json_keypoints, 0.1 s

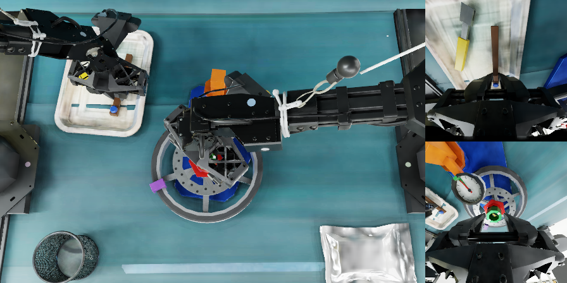R -2 21 113, 0 1 -100, -70 -72 -1, 51. L 167 218 18, 0 0 -100, -17 -99 0, 13. Camera -163 5 775, 28 1 -96, 0 -100 -1
{"right": {"points": [-1.5, 20.1, 232.7, 23.3, 46.4, 112.9, -26.3, -4.5, 112.5]}, "left": {"points": [167.5, 218.1, 138.0, 164.4, 201.8, 18.0, 170.1, 234.5, 18.0]}}

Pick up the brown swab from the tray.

{"right": {"points": [-1.5, 20.2, 232.5, 23.6, 46.7, 112.7, -26.5, -4.8, 112.3]}, "left": {"points": [169.3, 216.2, 152.7, 167.7, 205.4, 32.7, 171.2, 225.1, 32.6]}}
